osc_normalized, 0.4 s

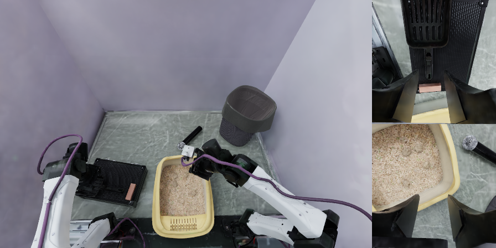R 217 -85 220, 37 53 -76, 92 -32 23, 53. L 173 379 186, 16 38 -91, 98 -17 10, 45. Camera -50 -2 858, 63 -4 -78, -3 -100 3

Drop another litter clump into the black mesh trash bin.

[-0.213, 0.174, -0.198, -0.128, 0.062, 0.199, -0.22, 0.000, 0.000, 0.000, 0.000, 0.000, 0.000, -0.04]
